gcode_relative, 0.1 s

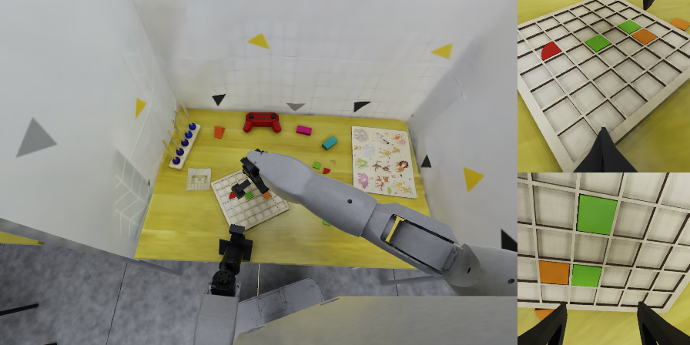R 526 -83 54, 13 -14 -98, 94 32 8, 57. L 389 36 23, 74 -43 -51, -50 -86 -1, 0. Base. Head -17 64. Camera 178 37 886, 42 -13 -90, -31 -95 -1

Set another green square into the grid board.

T1 G91 G1 X-0.4 Y-8.7 Z1.4 A1.3 B0.6 C0.8 S57.6
